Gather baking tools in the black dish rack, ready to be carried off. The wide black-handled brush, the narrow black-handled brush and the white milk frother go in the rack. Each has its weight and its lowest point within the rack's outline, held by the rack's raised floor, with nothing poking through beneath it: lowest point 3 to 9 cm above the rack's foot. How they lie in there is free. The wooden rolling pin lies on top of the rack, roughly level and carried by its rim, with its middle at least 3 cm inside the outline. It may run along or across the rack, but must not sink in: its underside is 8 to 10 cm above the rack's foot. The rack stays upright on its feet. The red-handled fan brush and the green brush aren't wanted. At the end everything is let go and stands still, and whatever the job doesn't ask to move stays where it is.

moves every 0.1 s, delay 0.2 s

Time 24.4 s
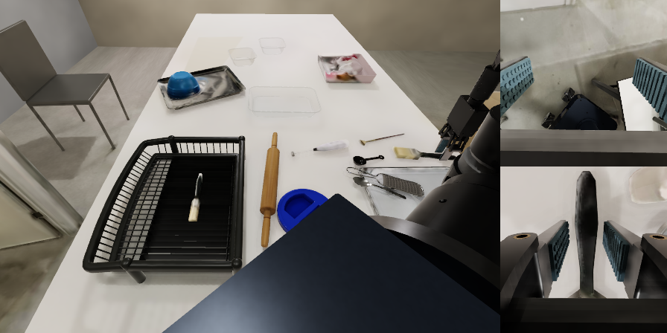C547 R675650403510599498483500401029 L353571217478594525523480595086 E461546

R500500500500500500471
R500500500500500500471
R500493500
R500485500
R499470501
R499457501
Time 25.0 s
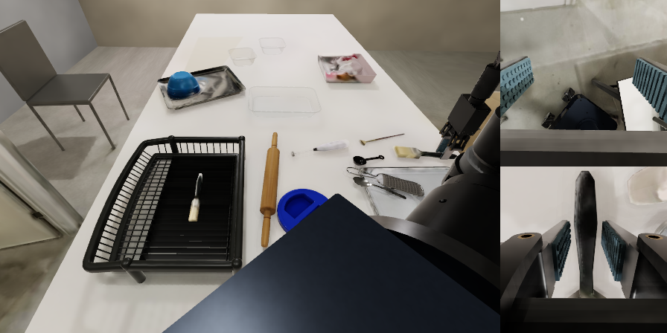C547 R676648402510599498483500401029 L353571217478594525523480595086 E461546

R492460502
R486468502
R486470501
R486470499
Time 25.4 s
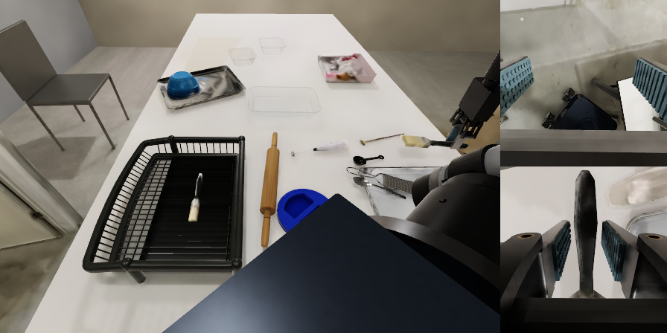C547 R673632401510599497482499402029 L353571217478594525523480595086 E461546

R480470498
R474470497
R472471496
R473471496
